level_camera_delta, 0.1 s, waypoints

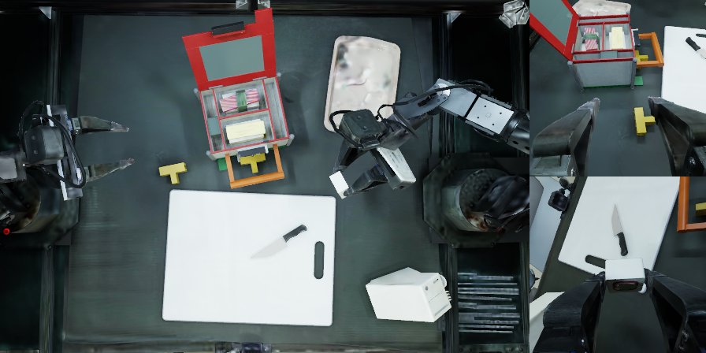R 157 692 37, -57 61 -55, -32 45 83, 36. L -229 680 99, 88 43 19, 21 0 -98, 47. Camera 856, 2 100 7, 100 -2 0

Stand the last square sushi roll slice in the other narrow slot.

R405498622524529567489 L499500500500500499502
